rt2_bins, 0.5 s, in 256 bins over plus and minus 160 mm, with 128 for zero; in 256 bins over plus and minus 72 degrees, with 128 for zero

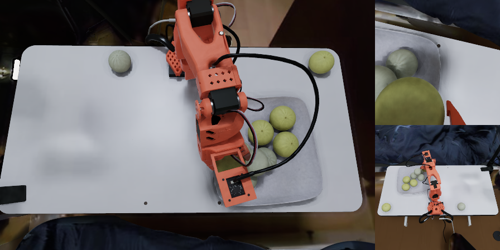R 242 54 109, 43 8 -90, 20 -98 1, 54. Camera 269 -19 531, -23 3 -97, 2 100 2

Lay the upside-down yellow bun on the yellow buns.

0 91 207 131 129 124 170 144
